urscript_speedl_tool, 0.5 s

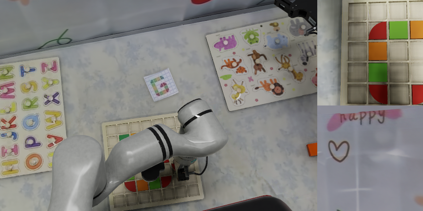R 283 737 475, -46 24 85, 88 2 47, 64. L 46 957 122, -7 99 -10, -14 9 99, 23. Camera 976, 0 96 28, 100 0 0

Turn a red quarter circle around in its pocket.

speedl(in_tool([0.000, 0.000, 0.000, 0.00, 0.00, 0.00]), a=5) # right
rq_move(0) # right
speedl(in_tool([-0.004, 0.002, 0.001, 0.00, 0.00, 0.00]), a=5) # left
rq_move(175) # left
